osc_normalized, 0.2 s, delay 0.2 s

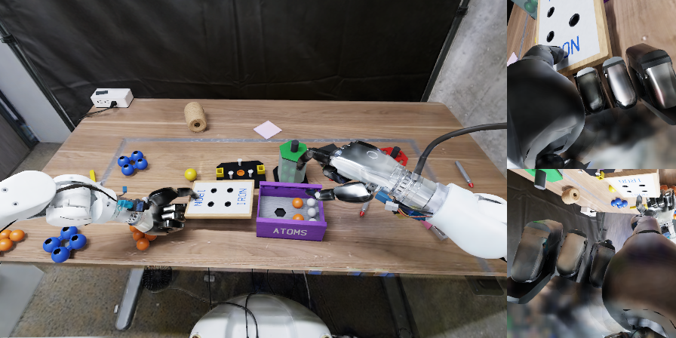R 383 -77 222, 24 70 -68, -73 -33 -60, 39, tips -24 -136 242, -22 -187 243, -3 -138 146, 20 -138 142, 36 -148 131. L 452 179 69, 35 -94 -3, -5 1 -100, 8, tips -25 158 224, -27 174 225, -6 148 137, 11 154 131, 27 162 117. Camera 30 23 631, 68 1 -73, 1 -100 -1

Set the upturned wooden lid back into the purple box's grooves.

[0.011, -0.056, -0.070, -0.035, 0.075, -0.066, 0.11, 0.000, 0.000, 0.000, 0.000, 0.000, 0.000, 0.000, 0.000, 0.000, 0.000, 0.000, 0.000, 0.000, 0.000, 0.000, -0.002, 0.000, -0.002, 0.000, 0.000, 0.000, 1.00, 0.000, 0.000, 0.000, 0.000, 0.000, 0.000, 0.000, 0.000, 0.000, 0.000, 0.000, 0.000, 0.000, 0.000, 0.000]
